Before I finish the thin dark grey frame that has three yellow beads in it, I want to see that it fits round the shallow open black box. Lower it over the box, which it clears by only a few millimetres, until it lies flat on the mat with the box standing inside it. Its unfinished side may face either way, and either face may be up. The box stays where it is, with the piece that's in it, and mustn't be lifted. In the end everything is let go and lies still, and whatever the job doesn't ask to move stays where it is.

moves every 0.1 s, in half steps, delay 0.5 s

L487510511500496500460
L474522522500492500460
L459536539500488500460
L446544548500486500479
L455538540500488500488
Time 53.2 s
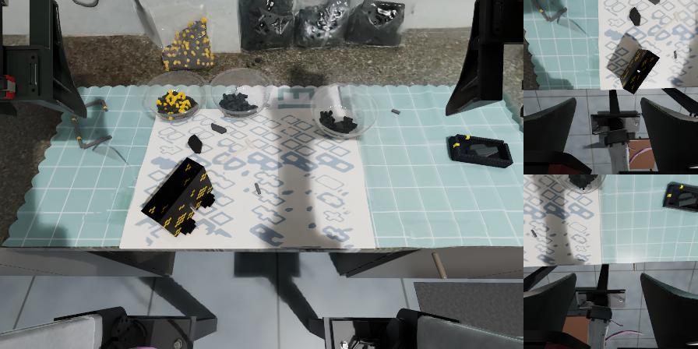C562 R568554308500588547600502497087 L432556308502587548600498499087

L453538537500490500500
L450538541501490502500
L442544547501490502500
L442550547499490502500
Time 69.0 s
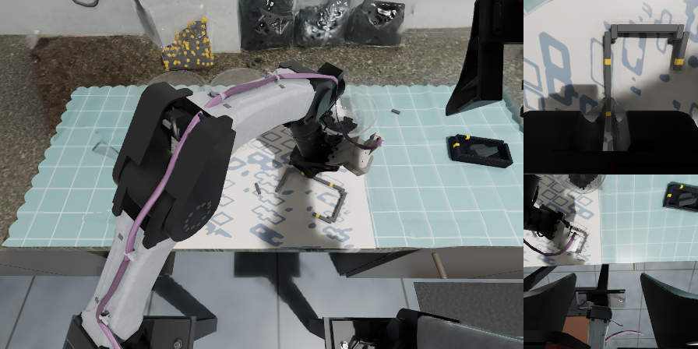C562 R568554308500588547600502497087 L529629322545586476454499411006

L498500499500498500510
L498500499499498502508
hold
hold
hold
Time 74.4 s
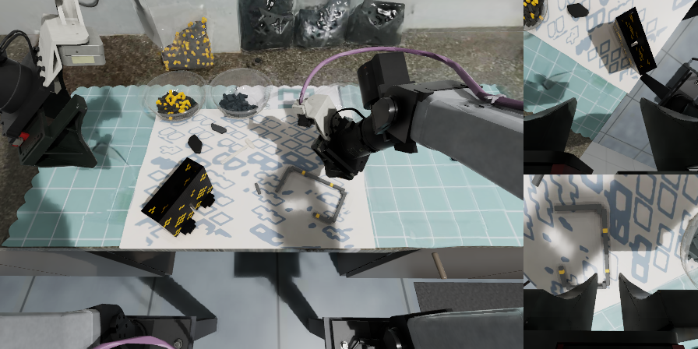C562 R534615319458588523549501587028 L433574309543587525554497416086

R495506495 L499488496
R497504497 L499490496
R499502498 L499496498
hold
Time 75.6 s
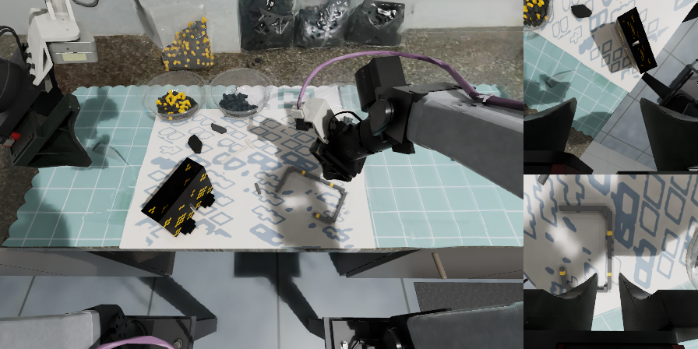C562 R533617319455587520546503589028 L433572308543586527554500416086

R499520502
R499514502
R499512504
R499512504
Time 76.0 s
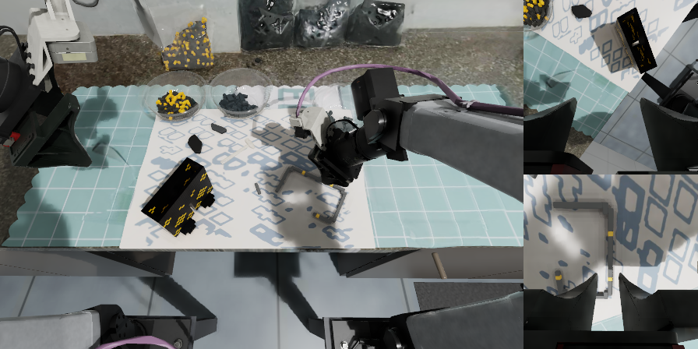C562 R533622319455587520546503589028 L433572308543586527554500416086

R499516504
R499514502
R499508502
hold
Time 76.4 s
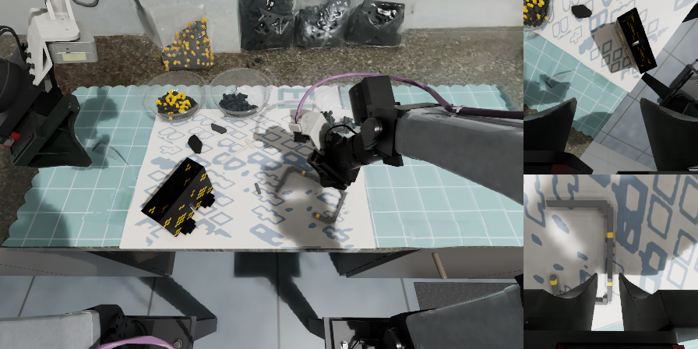C562 R533625319455587520546503589028 L433572308543586527554500416086

hold
hold
hold
hold
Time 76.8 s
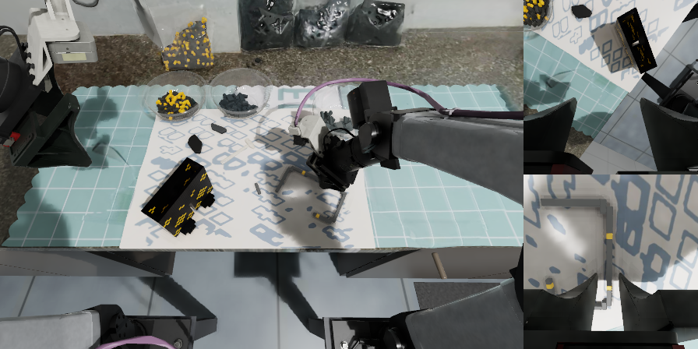C562 R533628319455587520546503589028 L433572308543586527554500416086

hold
R500502500500502500472
R500502500500502500472
R501502498498500499488
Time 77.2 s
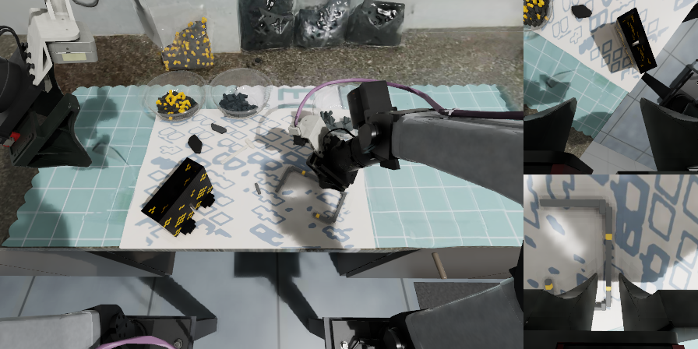C562 R533628319455587520546503589028 L433572308543586527554500416086

R501502498499500498494
R501500498499500498494
R501502498499500498494
R500478506506500500494
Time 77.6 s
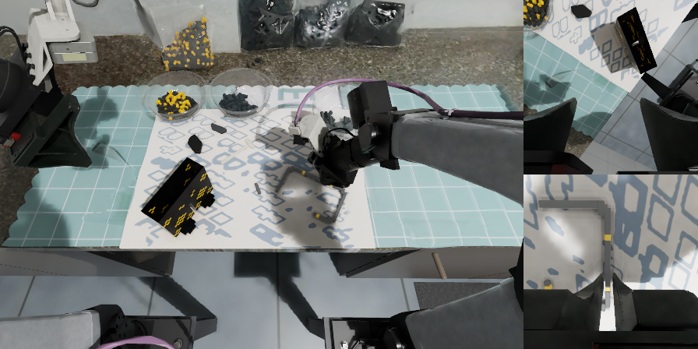C562 R533628319455587521546502589006 L433572308543586527554500416086

R499456512515500500494
R503440513516510500494
R505426512515520500494
R519422505511536499494
R529424501507546498494
R541426500509554498494
R550432498507558498494
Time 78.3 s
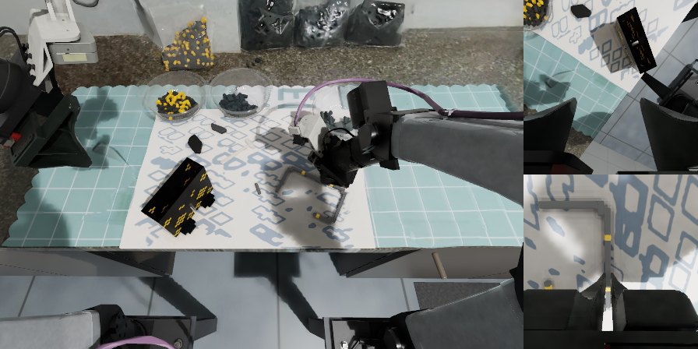C562 R532626319455587522547501588006 L433572308543586527554500416086

R560440493507560498494
R571448489505564497494
R575454490505564497494
R577456491505562497494
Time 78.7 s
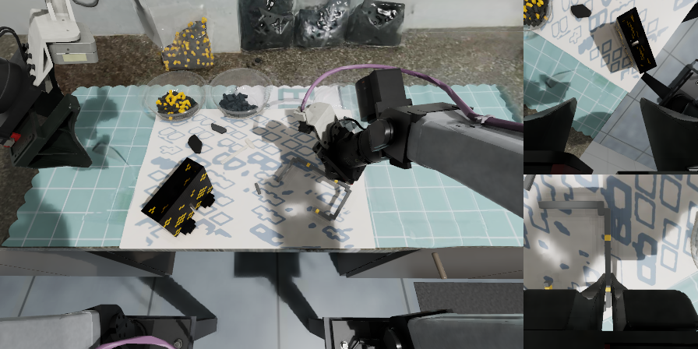C562 R534617318460586531562500579006 L433572308543586527554500416086

R579458491505562497494
R581460492505562497494
R580462494505562497494
R582462494505562497494
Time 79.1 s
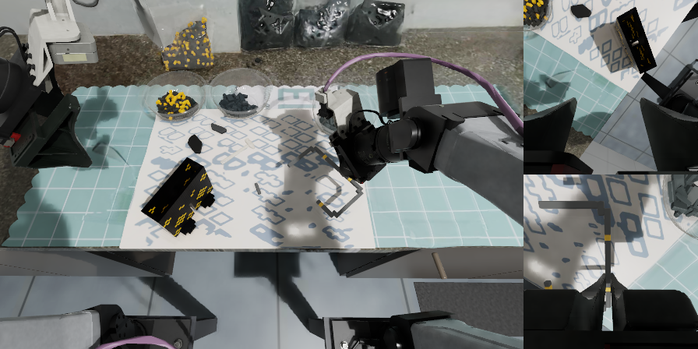C562 R542610316471586541581500559006 L433572308543586527554500416086

R583460499507562496494
R584456503510562494494
R585452507512562495494
R586448512512562493494
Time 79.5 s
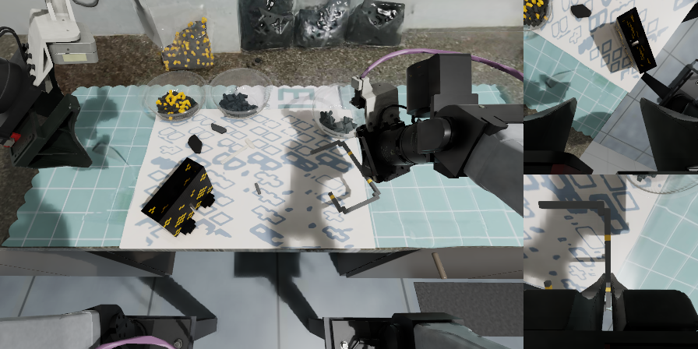C562 R552607314483587545594501533006 L433572308543586527554500416086

R586442518514562493494
R588442521515560491494
R590450521512562493494
R590458519510562492494
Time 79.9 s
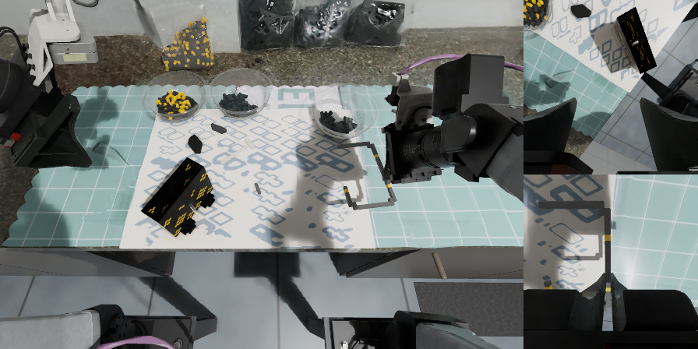C562 R562607311496589545600502504006 L433572308543586527554500416086

R590462519508562492494
R590460519508562492494
R592460522508562492494
R591460524508562492494
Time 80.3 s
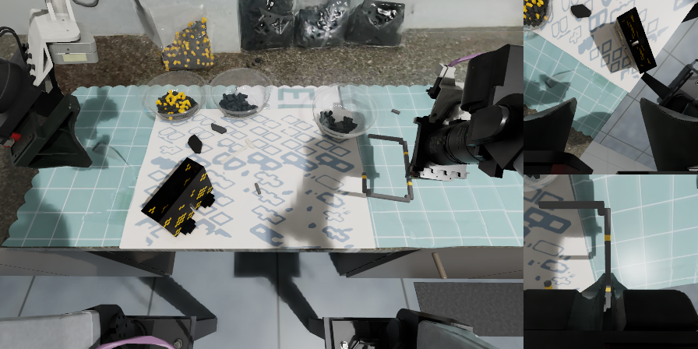C562 R573603312510589545597501476006 L433572308543586527554500416086

R591462524509562490494
R591462524509562490494
R593464524509564490494
R592464526509564488494
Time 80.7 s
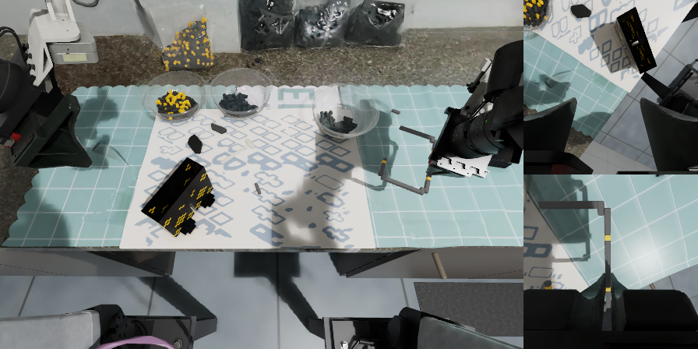C562 R583602314522589539586501449006 L433572308543586527554500416086

R592466526509564488494
R592466526509564488494
R594468526509564488494
R592470528510564486494
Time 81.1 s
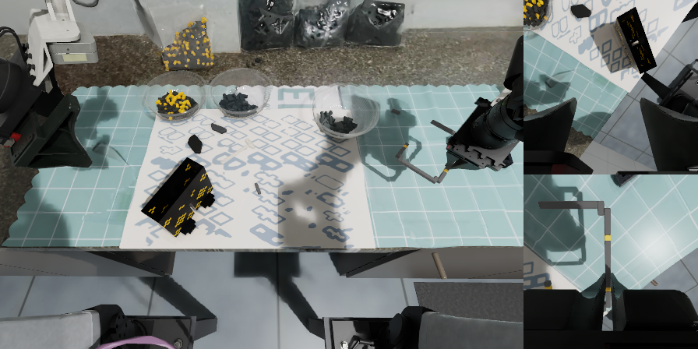C562 R594602317532590530568500427006 L433572308543586527554500416086

R592474528510564486494
R592474528510564486494
R590478527510562486494
R583480523508556484494
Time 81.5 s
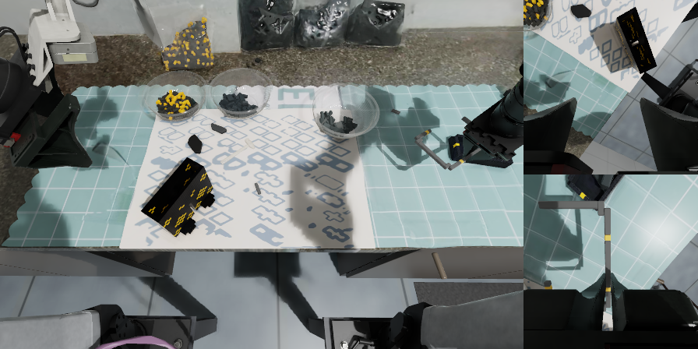C562 R604602320539590518544499410006 L433572308543586527554500416086

R572480519508548484494
R565480513508546486494
R560480507508544486494
R559482505508542486494
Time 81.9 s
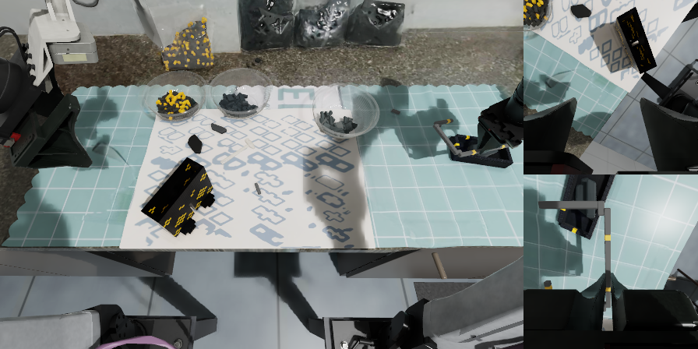C562 R613603325542590505517498402006 L433572308543586527554500416086

R551480503506534485494
R543482501506522485494
R537484499506514485494
R534488496504510486494
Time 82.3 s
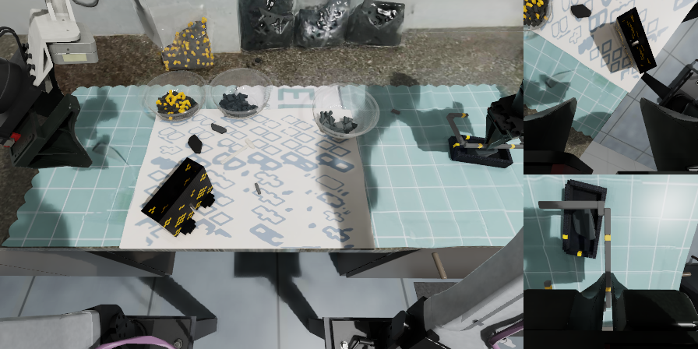C562 R619605327543590496496498400006 L433572308543586527554500416086

R534494494504508486494
R531494492501506488494
R526494486499506489494
R528488487499506489494
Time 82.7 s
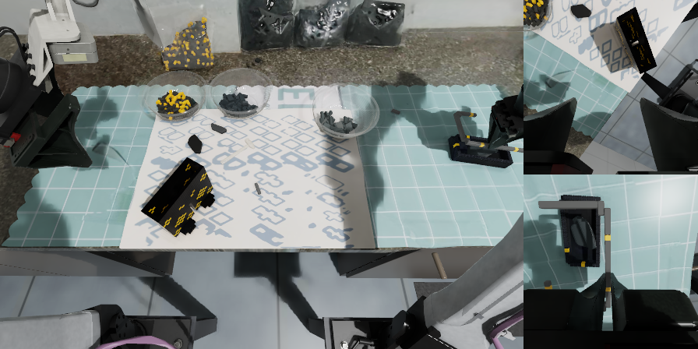C562 R621606328543590492485499401006 L433572308543586527554500416086

R528486487499506489494
R528486487499506489494
R528486487499506489494
R523486490500504492494
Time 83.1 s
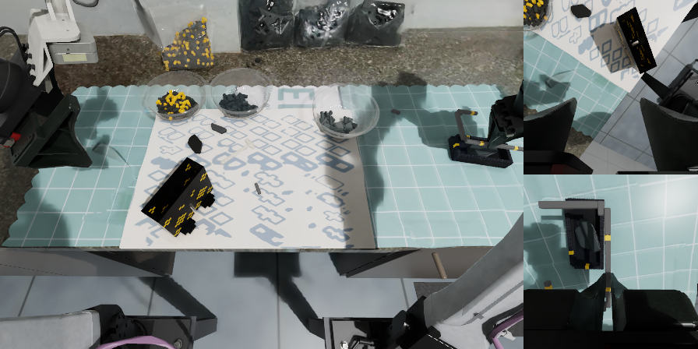C562 R621607329544589494484501401006 L433572308543586527554500416086

R516488494500504494494
R509490498
R504490501
R501492502
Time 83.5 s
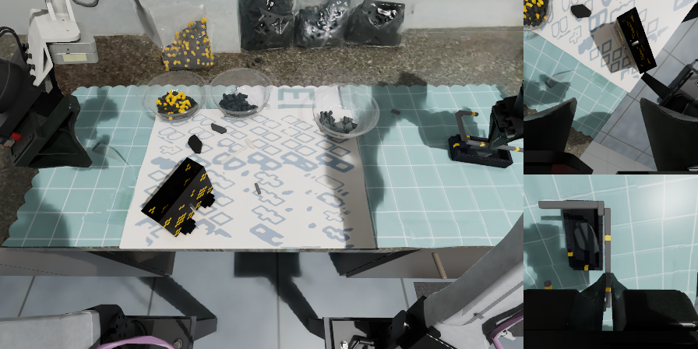C562 R623607328546589492483500401006 L433572308543586527554500416086

R501492504
R501492504
R501492504
R501492504
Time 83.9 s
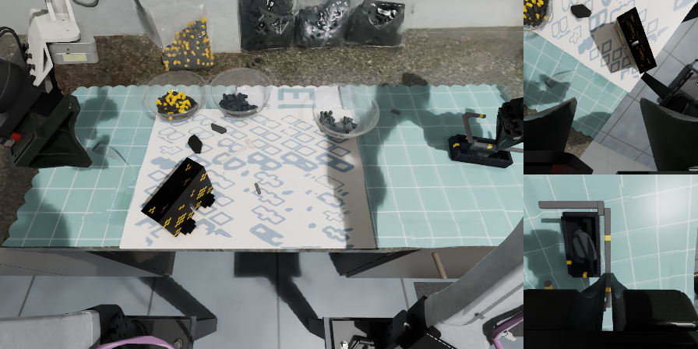C562 R625607327548587491482500402006 L433572308543586527554500416086

R501494504
R499496502
R499496502
hold
hold
